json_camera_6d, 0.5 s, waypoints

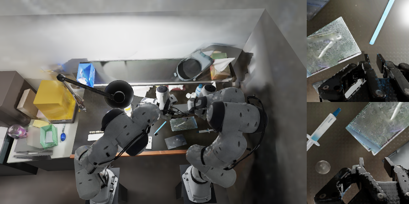R 333 93 1338, -3 52 85, -81 -51 28, 44. L 101 110 1340, 14 55 82, -93 -21 30, 21. Camera 1259, 0 -53 -85
{"right": {"position": [0.333, 0.093, 1.338], "rotation": [-0.581, 0.687, -0.436, -0.813, -0.509, 0.282], "gripper": 0.044}, "left": {"position": [0.101, 0.110, 1.340], "rotation": [-0.336, 0.806, -0.488, -0.932, -0.209, 0.296], "gripper": 0.021}}

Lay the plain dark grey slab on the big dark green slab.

{"right": {"position": [0.312, 0.040, 1.379], "rotation": [-0.091, 0.840, -0.535, -0.986, -0.150, -0.068], "gripper": 0.044}, "left": {"position": [0.141, 0.054, 1.373], "rotation": [-0.027, 0.852, -0.522, -0.963, 0.117, 0.242], "gripper": 0.021}}
